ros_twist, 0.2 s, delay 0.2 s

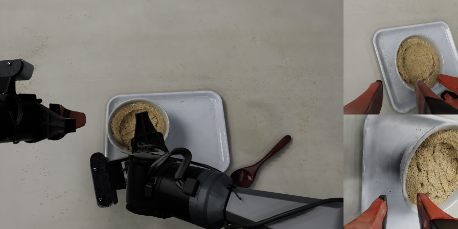R 244 41 76, 44 5 -90, 88 17 44, 33. L 294 176 146, 37 -53 -76, -31 -84 44, 31. Camera 64 9 642, 42 -2 -91, -4 -100 0

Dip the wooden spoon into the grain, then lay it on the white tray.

right_twist: {linear: {x: 0.007, y: -0.234, z: -0.032}, angular: {x: -0.43, y: 0.49, z: 0.51}}
right_gripper: {position: 0.034}
left_twist: {linear: {x: 0.000, y: 0.000, z: 0.000}, angular: {x: 0.00, y: 0.00, z: 0.00}}
left_gripper: {position: 0.031}
